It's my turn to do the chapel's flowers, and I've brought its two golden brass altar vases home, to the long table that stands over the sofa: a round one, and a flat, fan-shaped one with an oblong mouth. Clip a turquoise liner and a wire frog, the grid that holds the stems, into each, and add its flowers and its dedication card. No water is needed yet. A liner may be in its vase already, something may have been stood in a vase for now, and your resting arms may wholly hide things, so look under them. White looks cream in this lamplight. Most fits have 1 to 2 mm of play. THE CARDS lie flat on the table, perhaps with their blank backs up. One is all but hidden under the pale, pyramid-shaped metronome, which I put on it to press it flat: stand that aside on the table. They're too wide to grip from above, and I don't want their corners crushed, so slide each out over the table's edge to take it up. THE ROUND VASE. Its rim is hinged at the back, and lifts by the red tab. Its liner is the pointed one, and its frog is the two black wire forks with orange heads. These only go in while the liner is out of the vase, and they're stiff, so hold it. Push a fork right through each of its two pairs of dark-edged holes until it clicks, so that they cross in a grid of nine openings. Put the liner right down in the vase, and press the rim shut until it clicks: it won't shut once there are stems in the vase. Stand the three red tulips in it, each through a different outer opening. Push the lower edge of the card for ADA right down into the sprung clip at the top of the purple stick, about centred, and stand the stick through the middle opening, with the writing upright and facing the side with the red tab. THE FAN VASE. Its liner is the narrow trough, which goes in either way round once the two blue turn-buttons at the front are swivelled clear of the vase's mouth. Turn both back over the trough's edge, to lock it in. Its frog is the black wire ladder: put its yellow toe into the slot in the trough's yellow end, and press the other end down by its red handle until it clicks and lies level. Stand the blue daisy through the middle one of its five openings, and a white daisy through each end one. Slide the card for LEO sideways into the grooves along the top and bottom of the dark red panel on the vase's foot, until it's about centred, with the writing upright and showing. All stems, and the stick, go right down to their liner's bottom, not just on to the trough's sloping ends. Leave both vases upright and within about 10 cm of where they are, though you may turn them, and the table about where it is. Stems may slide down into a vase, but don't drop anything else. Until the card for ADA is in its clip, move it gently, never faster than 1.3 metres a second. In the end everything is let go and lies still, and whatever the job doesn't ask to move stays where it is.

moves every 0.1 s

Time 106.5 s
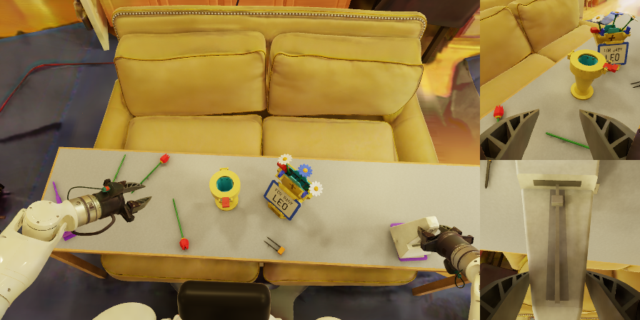C563 R647770332493570571401503487048e608696217 L429748350566557549560500420043e376675240

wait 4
R500490500
R500479500
R495476528503503507490
R490479556505506513490
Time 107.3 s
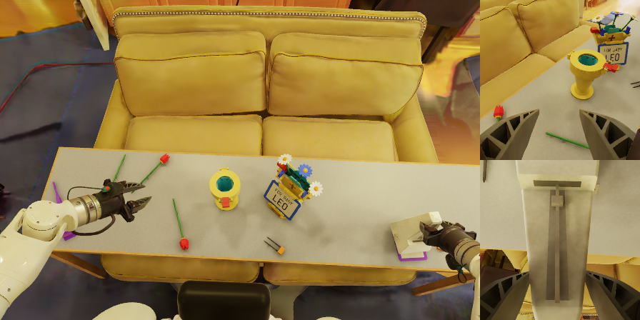C563 R647765338491569571401496491048e609697221 L429748350566557549560500420043e376675240

R488486571504508513490
R494493569500510510490
R500499569497512504490e505498557
R504502570497514500490
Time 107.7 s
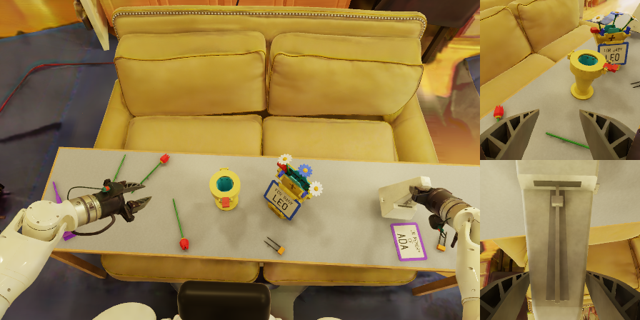C563 R646764367495569572401486507048e613698243 L429748350566557549560500420043e376675240

R510504564497515494490
R515504558497515490490
R515500545500513491490
R512497533501510493490
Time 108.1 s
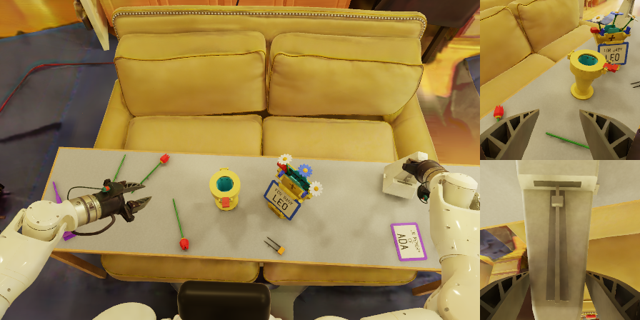C563 R652766388518571568404498527048e612699262 L429748350566557549560500420043e376675240

R509497515501505496490
R502496506
R501497502
R501497501
R501496502
R501496502
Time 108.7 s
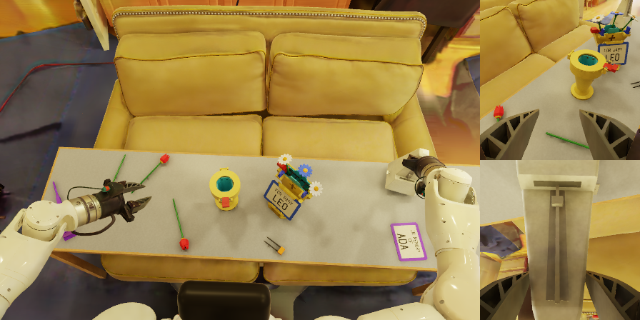C563 R654766390521571567404500530048e611699265 L429748350566557549560500420043e376675240

R500497502
R500498501
hold
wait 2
R500508500
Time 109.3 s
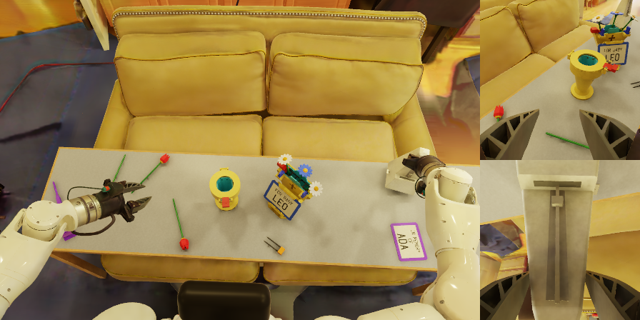C563 R654766390521570568405500530048e611699265 L429748350566557549560500420043e376675240

R500516500
R500516499
R499511499
R500505500499500500519
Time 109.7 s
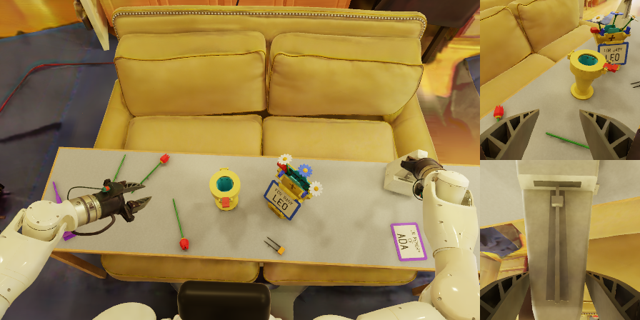C563 R654770390521570568405500530049e610700266 L429748350566557549560500420043e376675240

R499504499499500500519
R499503499499500500515
R500504498
R499504498
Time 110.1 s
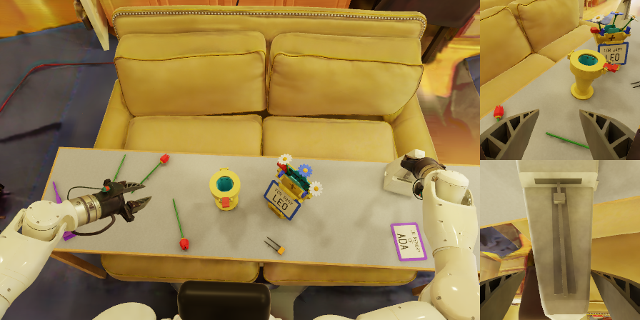C563 R654770391521570568405499530065e610700267 L429748350566557549560500420043e376675240

R499504498
R499503499
R499503499
hold
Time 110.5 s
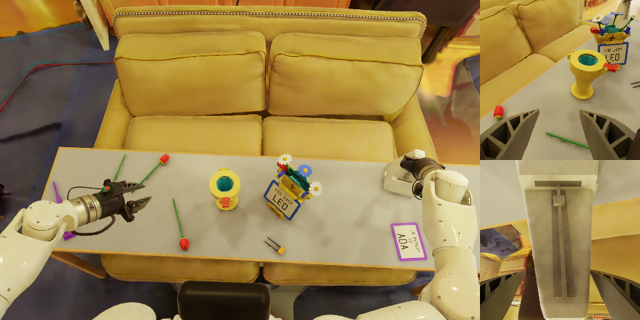C563 R654770390521570568405500530065e610700266 L429748350566557549560500420043e375675240

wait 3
R499492496 L505502500495497493500
R498484493 L510504499490494487500
R498468490 L521511496483491480500
R496458487 L529515494479489474500
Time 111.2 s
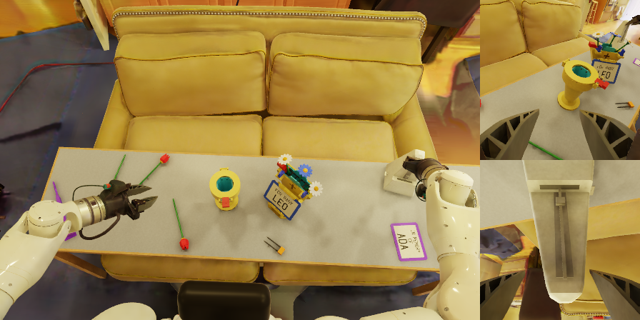C563 R653766387521572567405500530065e612699262 L434749350571552547565478427043e375677242

R489456481500507508500 L538520492478488472500
R482460476499514516500 L542523491478488473500
R470469472498519521500 L549524489477489473500
R465477466496522524500 L551525490477489473500
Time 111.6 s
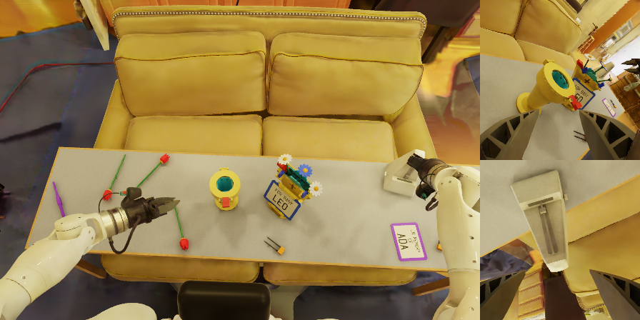C563 R644751375518578560417479552065e613696252 L453758347581535547555428458043e373687249

R456487460495523526500 L553524492478489472500
R454489457495524527500 L554523495478489472500
R451495456495523526500 L549520499479489474500
R453497458496523525500 L544517502480490476500
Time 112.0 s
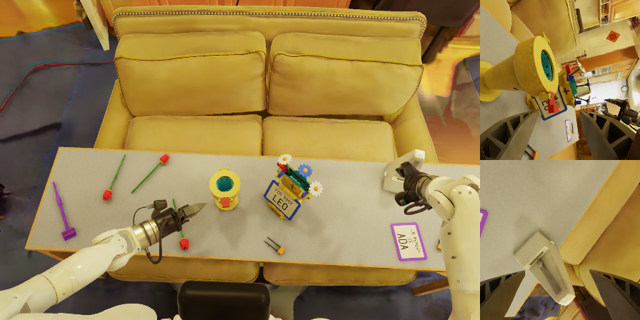C563 R627748360506586551449458576065e614696243 L471765346583521551530405489043e372699256

R455500460495522525500 L532512503485493482500
R458500462495523525500 L521509504490495488500
R466500470496522524500 L508505504495497494500
R473500476496520522500e497493478 L503503500
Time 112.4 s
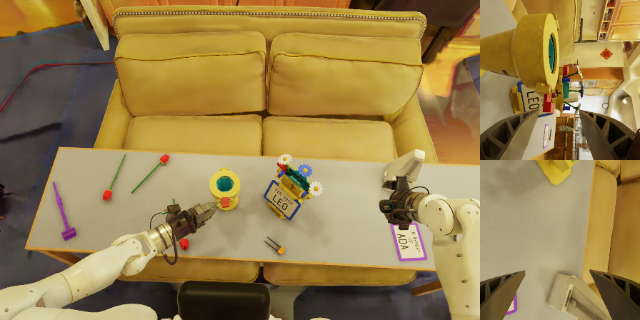C563 R608749344487588547501453588065e612697232 L481768347582514555512401507043e374709261

R484500484497515516500e498492485
R493499491498510511500
R497499496499505506500
hold
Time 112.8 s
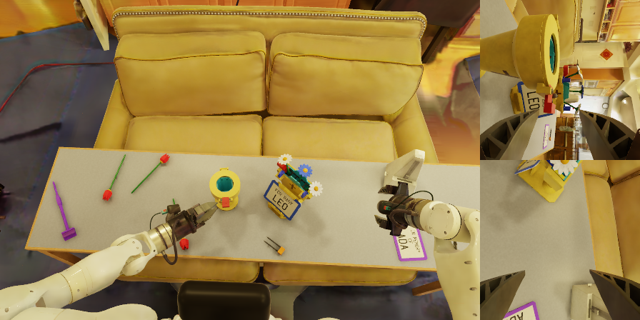C563 R604749341481586546518457588065e612696228 L481768347582514555511401508043e374709261

R502499500
R502499500
R502499500
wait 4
L507501505
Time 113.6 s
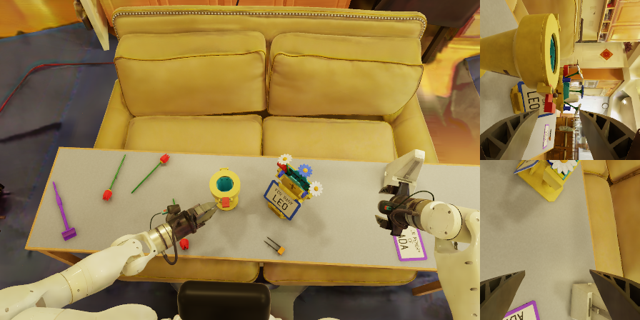C563 R604749341481586546518457588065e612696228 L482769347583514555511401508043e374710261

L514503510
L517501515
L516501516
L508494511
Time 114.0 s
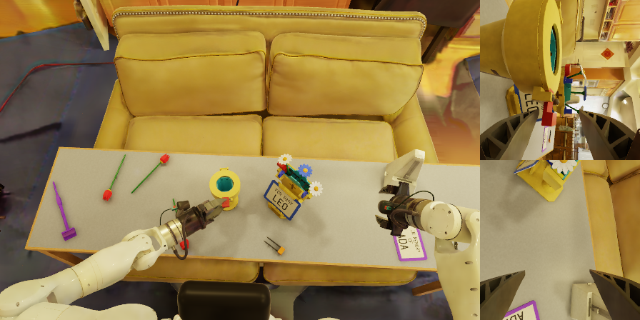C563 R604749341481586547518457588065e612696228 L489770351583514555511401509043e376716265

L501488505
L499485502
L500484501
L500473505
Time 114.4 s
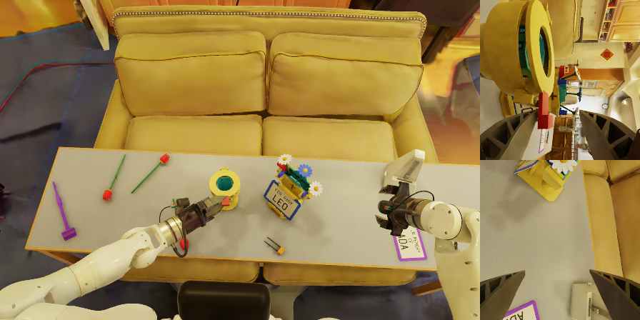C563 R604749341481586547518457588065e612696228 L489765352582514555511401509043e376713264

L499463509
L499457514
L499460517
L498463522
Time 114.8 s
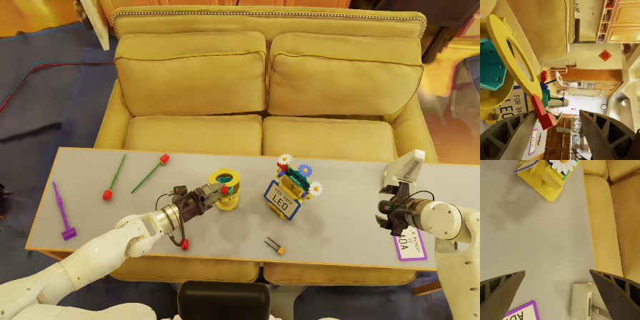C563 R604749341481586547518457588065e612696228 L488751357583514555511401509043e375709264

L497465525
L496469530
L496472533
L495478537
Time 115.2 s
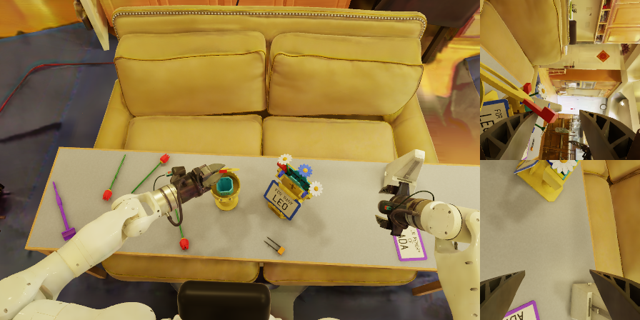C563 R604749341481586547518457588065e612696228 L488740369583514554511401509043e376710268

L494481539
L493487539e511520519
L493490539e513521520
L493495530
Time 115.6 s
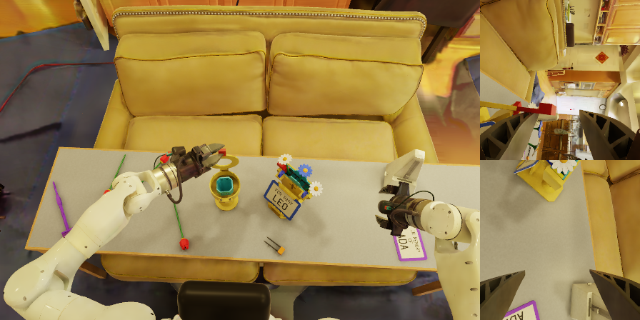C563 R604749341481586547518457588065e612696228 L488736383583514554511401508043e381717276

L494498520
L496499515
L497499514
L497499509
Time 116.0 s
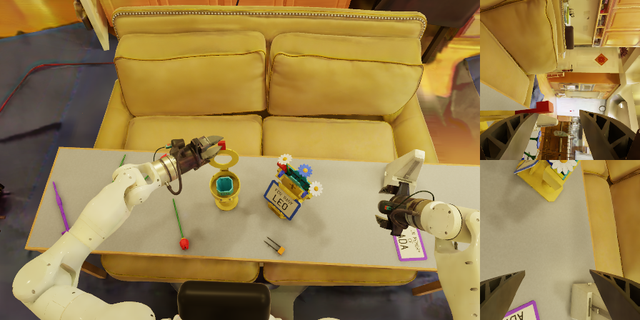C563 R604749341481586547518457588065e612696228 L487736388583514555511401508043e383719279

L498499504
hold
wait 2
L491498495
L483497489
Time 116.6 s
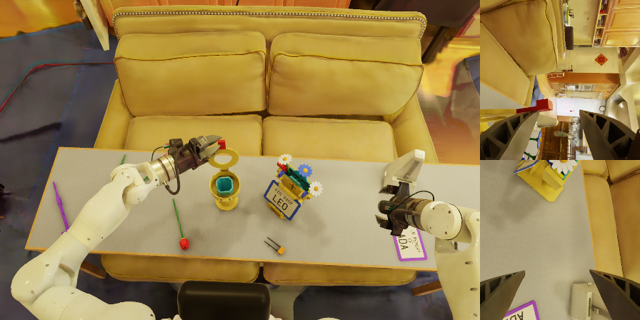C563 R604749341481586547518457588065e612696228 L484736388582514555511401508043e382718279

L482502484502507513500
L488508480505515525500
L491508485507517530527
L496513488506518531527
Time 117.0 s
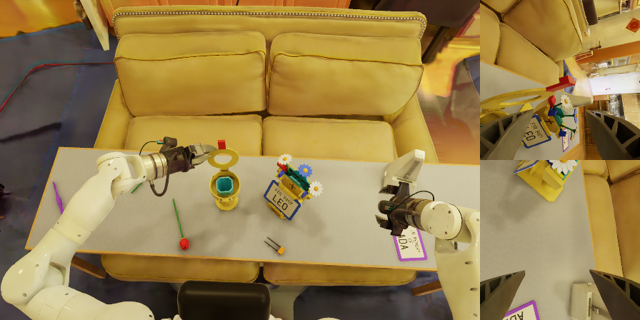C563 R604749341481586547518457588065e612696228 L479741380583540539546411495062e382713280

L504517488506519531515
L506520488507518531500
L510523488507518531500
L512525488506519531500
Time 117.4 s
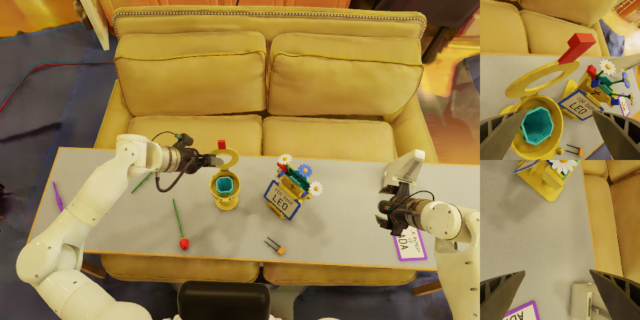C563 R604749341481586547518457588065e612696228 L482751374565572524576442469070e389708292

L513527488505520531500
L511529490506519532500
L504531492506518532500
L502530492505517530500
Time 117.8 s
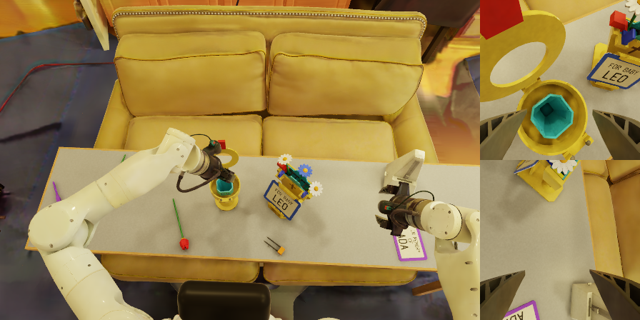C563 R604749341481586547518457588065e612696228 L487763370535592519580481443070e400692305

L498523495503512523500
L497515498503508516500
L496507501502504508500
L498502500e505491501
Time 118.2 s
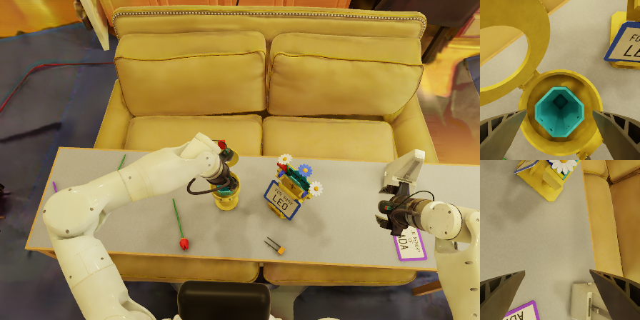C563 R604749341481586547518457588065e612696228 L487768369519596520576499435070e409683310

hold
hold
hold
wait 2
L501508500
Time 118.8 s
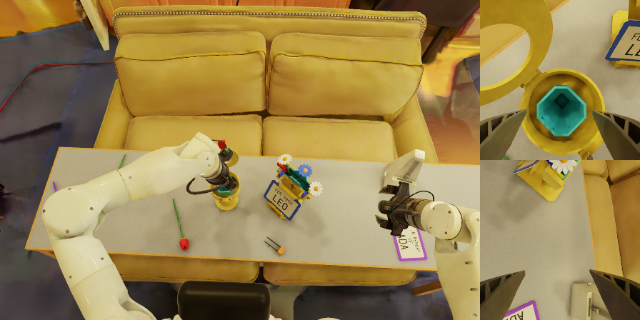C563 R604749341481586547518457588065e612696228 L486768369518596520576499435070e409682310

L501516500
L500521498
L500521498498500499500e505496502
L500517498e506489502
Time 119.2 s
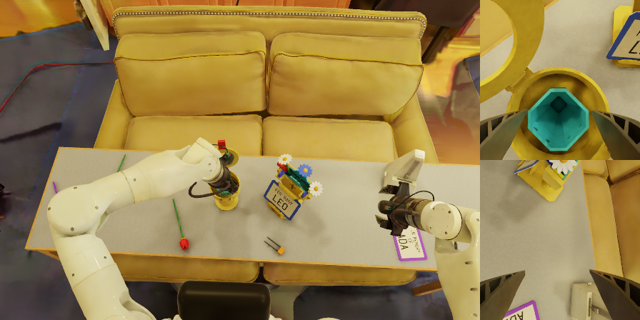C563 R604749341481586547518457588065e612696228 L487776369520596519575497434070e410683311

L495511501
L497506501500500501460
L499502500500500500460
L499502499500500500460
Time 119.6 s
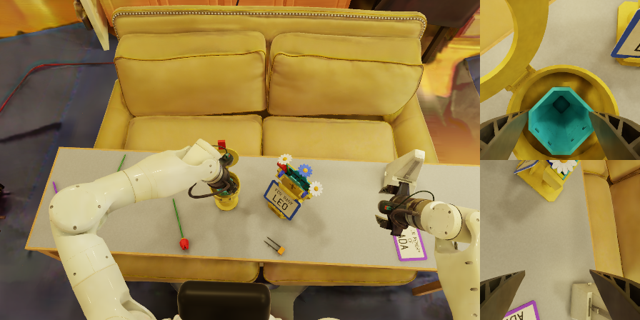C563 R604749341481586547518457588065e612696228 L486777369519596519575498434062e411682311

L499502499500500500460
L499501499500500500460
L499501499
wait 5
R503505499499502508478 L499493499
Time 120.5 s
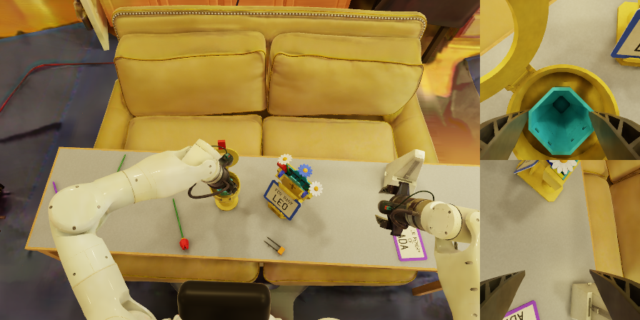C563 R604749341479586547519457588061e612696228 L486777369519596519575498434062e411681311

R506510497498504517478 L499484499
R517518496497512525488 L500470501
R524523495496517530500 L501461502e505468493
R534528494496523528500 L501457502e507464491
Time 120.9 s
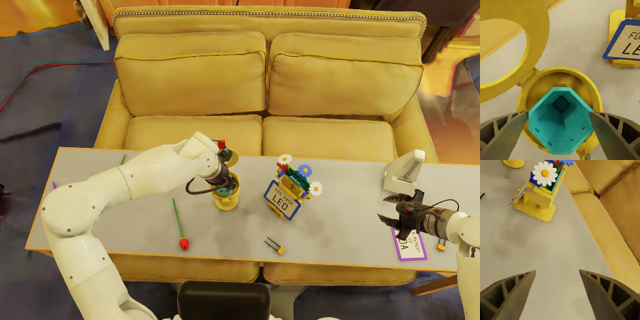C563 R610755339457574552549471582044e611696228 L486766368519596518576497435062e411673308

R538530496496527525500 L500456504
R543535493495530521500 L500445503
R548539492494532518500 L501432503
R551542489494534514500e499494495 L516447493503510491490e502462475
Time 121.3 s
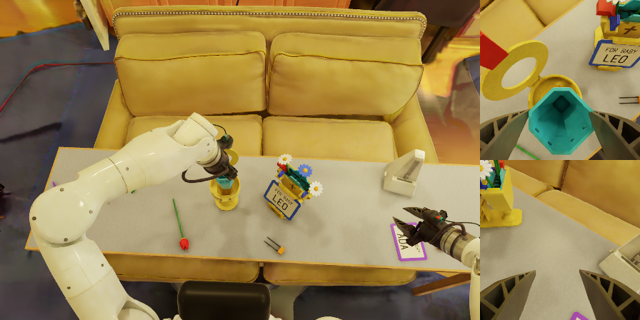C563 R627767338462563568585494552044e611697226 L488745367523596518573495432062e414658302

R553545487493535511500e499493496 L529469480504521483490e473503484
R554548481492533507500 L544498462501524480490
R553548480493532504500 L556510456501523480490
R552546477492532501500 L552517456501523481490
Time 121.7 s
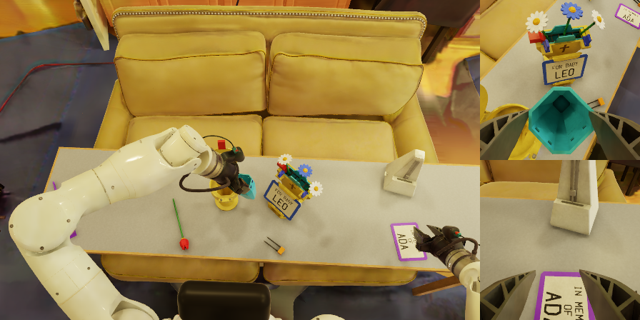C563 R651785331493566574600506504044e611695224 L505744354552585508544481412062e405664300

R550545474492531500500 L546517461501522482490
R543539475493527498500 L530512474500517486490e497518507
R540538474492525497500 L518506484500513489490
R528527482495518498500e503499512 L507500496501506494490
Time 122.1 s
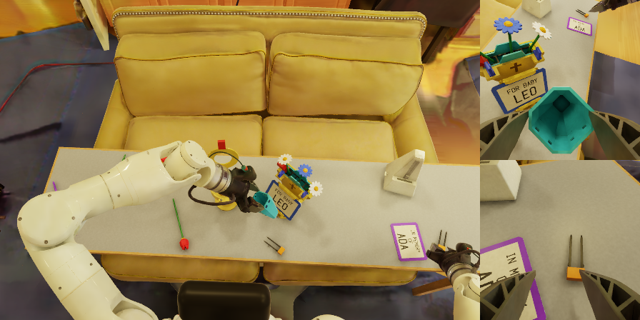C563 R669800320523573565594502465044e611696225 L515749343567574494519475405062e403671303

R519520486496512498500e503498512
R511511491497506498500 L501497502
R502504497 L501497502
L501497501
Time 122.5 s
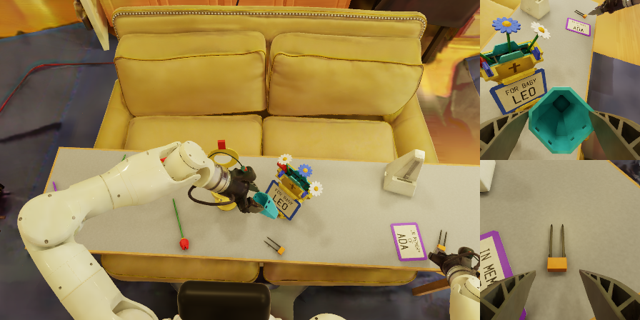C563 R673803317529574561590500457044e611696227 L516749343568573494518475405062e403671303

R499502500 L501497501
L501498501
R499502500 L501498501
hold
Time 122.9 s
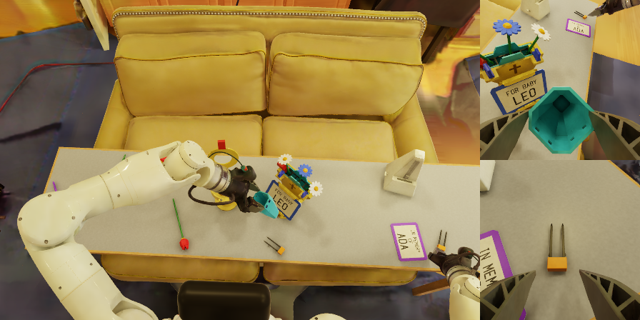C563 R673803317529574560590500457044e611696228 L516749343568573494518476405062e403671303

hold
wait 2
R502506505
R504512510
R506515512
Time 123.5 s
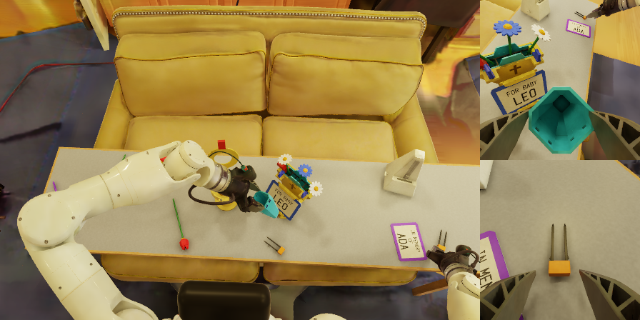C563 R673806319529574560590500457044e612697231 L516749343568573494518476405062e403671303

R507515511
R506511508
R504508504
R503504501499500500460
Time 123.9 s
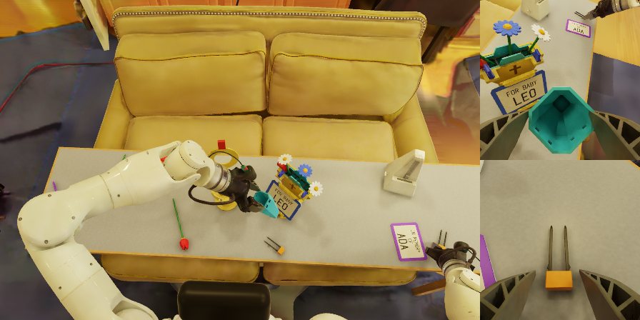C563 R675811323529574560590500457037e613699239 L516749343568573494518476405062e403671303

R501501500499500501460
R502499499500500500471
R501499500500500500476
R501500500500500500476
R501500500500500500476
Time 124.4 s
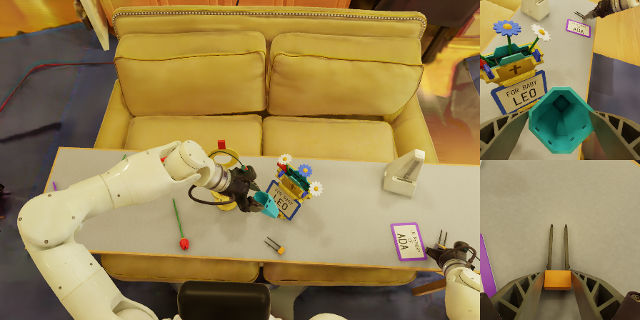C563 R676811323528575560590500457025e613699239 L516749343568573494518476405062e403671303

hold
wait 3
R500490500
R500480500
R482463502496492497490
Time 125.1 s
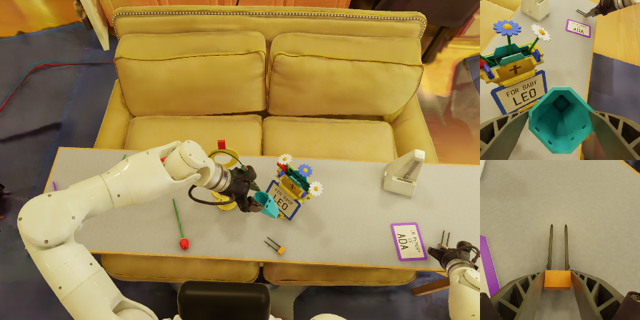C563 R675807321527577558592498460025e613698235 L516749343568573494518476405062e403671303

R461453503491482494490
R448449509493480494490
R443452509494482495490
R439458505494483496490
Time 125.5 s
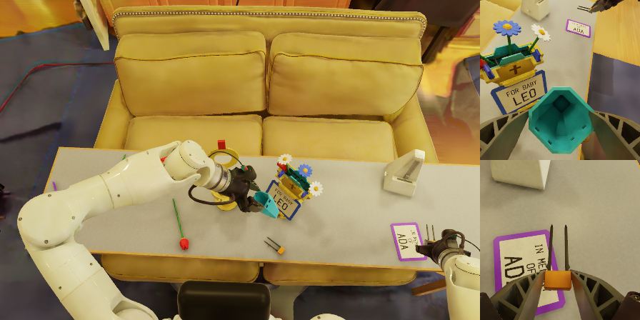C563 R655789322519583553598487485025e609693220 L516749343568573494518476405062e403671303

R439460504494483496490e492481482
R438462502494484497490e493480487
R438463501495484497490
R438465501496484496490
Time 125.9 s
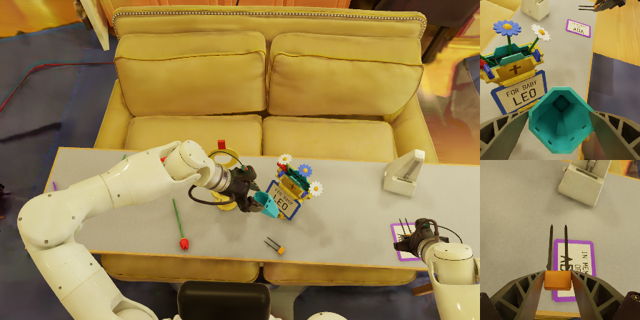C563 R630774323511587548598483509025e606686215 L516749343568573494518476405062e403671303

R438466501495485496490
R437466501496485497490e498483502
R438466502497485497490e499480506
R439469500496485497490
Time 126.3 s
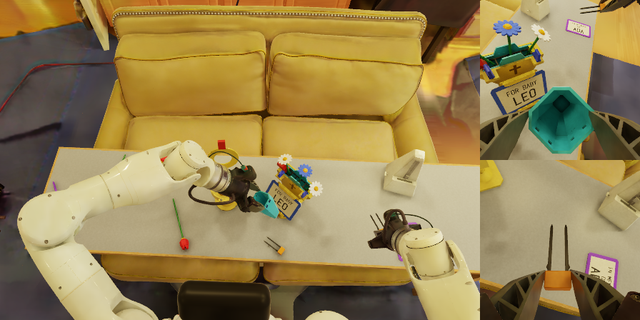C563 R605761324505590544593481530025e605680215 L516749343568573494518476405062e403671303

R437469501496484498490
R435469502496484498490
R437470502497484497490e493454526
R439472502497483496490
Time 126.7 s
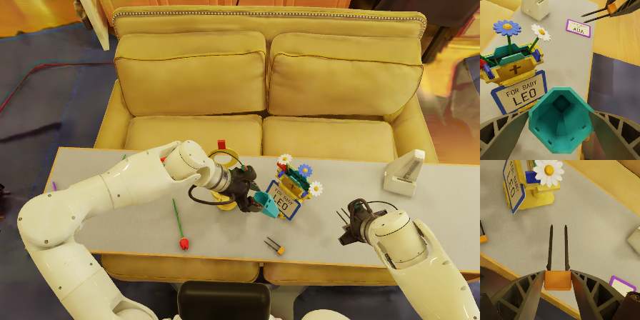C563 R578749325496592538584482551025e605669224 L516749343568573494518476405062e403671303

R439473502497482496490
R437475502497481497490e486462534
R436476503497480498490e483463537
R440479505497479498490
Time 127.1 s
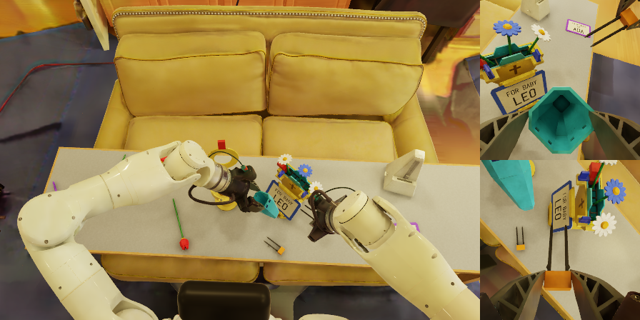C563 R552740327489594531567484572025e600655238 L516749343568573494518476405062e403671303

R443481507498479499490
R457488507499483499490
R470493506499486499490e472472515
R485497503499493500490e479479505
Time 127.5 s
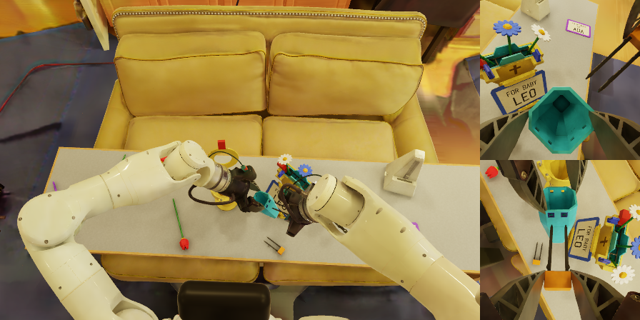C563 R536735330482595526549486586025e592645248 L516749343568573494518476405062e403671303

R499499502
hold
hold
hold
R499502502501499499490
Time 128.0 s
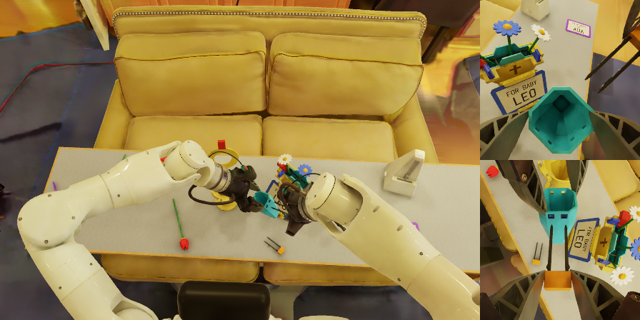C563 R536735330482595526549486586025e590643248 L516749343568573494518476405062e403671303

R497503504
R494503503500498500490e485487501
R494503503500497500490e482485500
R498503503
